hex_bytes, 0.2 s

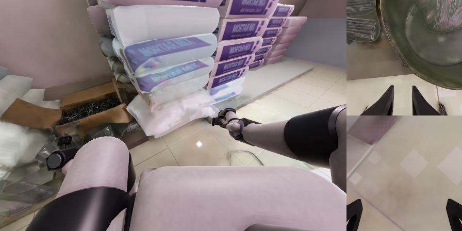R 388 657 526, 11 94 33, 95 0 -30, 89. L -521 542 226, -25 82 52, 91 1 41, 19. Base. Camera 738, 0 71 71, 100 1 0

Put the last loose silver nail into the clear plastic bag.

80080080080080080001D7A47AC7A27827E38C3C89800800800
